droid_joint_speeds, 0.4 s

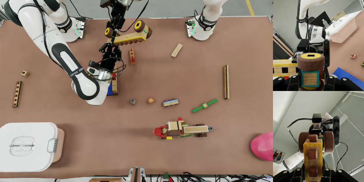R joints 16 48 13 -86 64 52 102, 314 -97 318, -90 32 30, 4 -63 78, 32. L joints 29 -59 -99 -118 36 155 -72, 263 -123 306, 93 -26 -25, -36 -73 -59, 43. Camera 830 28 933, -35 -2 -94, 0 100 -2

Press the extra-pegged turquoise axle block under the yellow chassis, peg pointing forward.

[-0.01, 0.00, 0.00, 0.01, 0.00, 0.00, 0.00, 1.00, 0.04, -0.01, -0.01, 0.01, 0.00, 0.02, 0.00, 0.97]
